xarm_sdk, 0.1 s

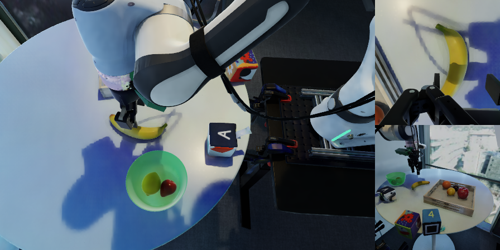R 614 105 124, 1 -1 -100, 14 99 -1, 64. Camera 465 406 676, 2 -45 -89, -100 -7 1
arm.set_servo_cartesian([613.5, 105.4, 124.1, -179.3, 0.8, 172.1])
arm.set_gripper_position(615)

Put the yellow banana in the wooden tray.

arm.set_servo_cartesian([629.7, 107.8, 114.3, -180.3, -0.1, 169.6])
arm.set_gripper_position(619)
